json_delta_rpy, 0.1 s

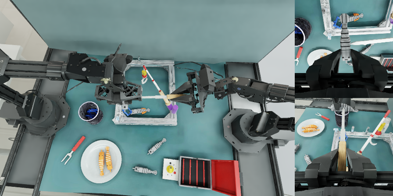R 66 -106 215, -12 91 -39, 99 13 1, 15. L 28 77 227, 0 -9 -100, 4 -99 9, 20. Camera -175 -21 802, 36 2 -93, 7 -100 1

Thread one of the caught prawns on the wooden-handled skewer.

{"right": {"grip": 0.00}, "left": {"grip": 0.05}}
